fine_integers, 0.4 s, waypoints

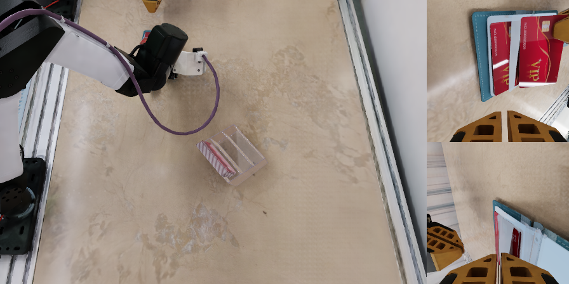R 295 72 47, 10 85 -52, -9 -51 -86, 0. L 251 184 63, -9 -66 -75, -11 -74 66, 0. Camera 382 -537 753, 2 44 -90, 100 -3 1
29515,7219,4741,-21079,1552,-549,27,25094,18401,6308,24122,-1697,-554,0

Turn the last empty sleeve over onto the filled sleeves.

29507,7279,4583,-21059,1547,-463,0,24911,18405,6203,24088,-1687,-694,0
